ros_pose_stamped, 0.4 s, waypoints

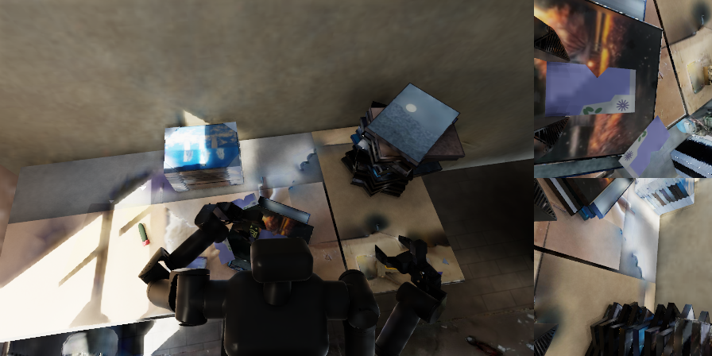R 264 -450 306, 75 30 -59, 36 -93 -2, 103. L 312 46 187, -17 -56 -81, -96 27 2, 63. Camera -101 36 1538, 46 -1 -89, 1 -100 1
right_pose: {position: {x: 0.2635, y: -0.4498, z: 0.3063}, orientation: {x: -0.877, y: -0.160, z: -0.445, w: 0.091}}
right_gripper: {position: 0.1030}
left_pose: {position: {x: 0.3117, y: 0.0458, z: 0.1873}, orientation: {x: 0.578, y: -0.756, z: 0.180, w: 0.250}}
left_gripper: {position: 0.0628}

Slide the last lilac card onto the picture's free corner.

left_pose: {position: {x: 0.3151, y: 0.0353, z: 0.1926}, orientation: {x: 0.571, y: -0.764, z: 0.180, w: 0.242}}
left_gripper: {position: 0.0576}
